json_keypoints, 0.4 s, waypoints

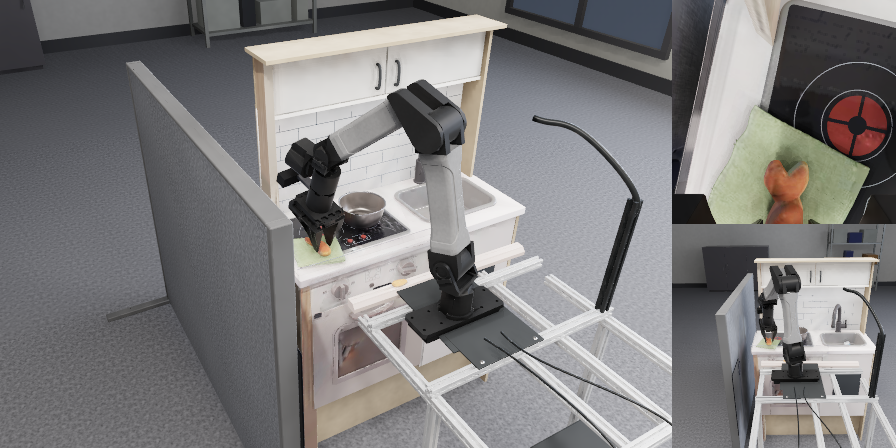R 317 126 34, 31 6 -95, 22 -98 1, 34. Camera -691 665 801, 74 -42 -53, -49 -87 1
{"arm": {"points": [279.9, 118.8, 147.5, 310.7, 152.3, 33.3, 322.6, 99.4, 33.8]}}

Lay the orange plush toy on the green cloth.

{"arm": {"points": [251.1, 106.3, 240.3, 284.2, 158.5, 128.5, 303.4, 73.0, 128.6]}}
